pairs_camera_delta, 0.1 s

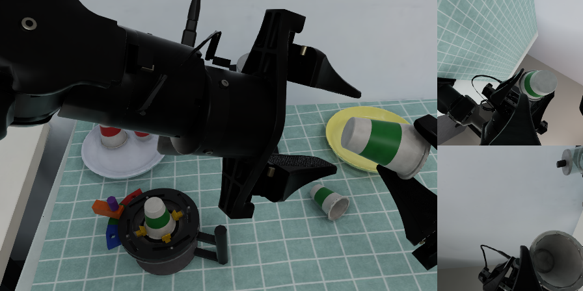R 168 6 321, -52 -70 49, -20 65 73, 51. L 87 -14 296, 85 8 52, 22 -95 -23, 56. Camera 586, -4 -68 -73

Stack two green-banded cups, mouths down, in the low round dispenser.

R: position x=+0 y=+0 z=+0 grip=-10 | L: position x=+0 y=+0 z=+0 rotation rx=-0.1 ry=+0.0 rz=+0.0
